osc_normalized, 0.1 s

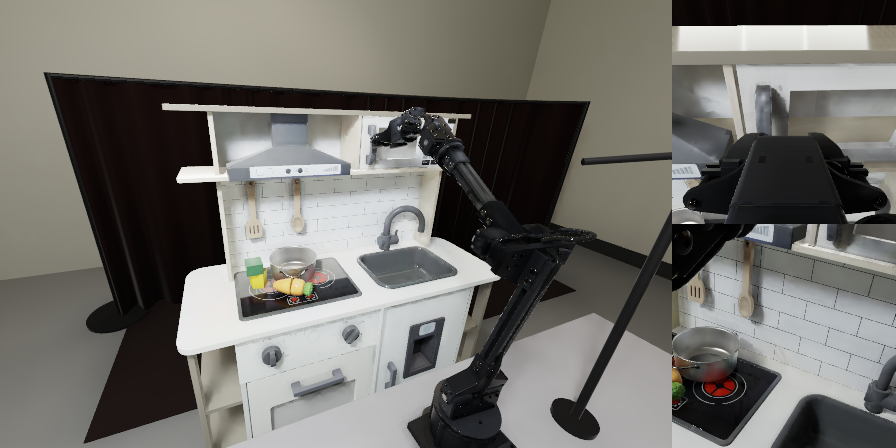R 369 -45 329, 95 -8 -30, -8 -100 0, 39. Camera -197 337 396, 84 -40 -37, -42 -91 3

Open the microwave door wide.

[0.002, 0.001, 0.009, 0.003, -0.013, 0.001, -0.28]
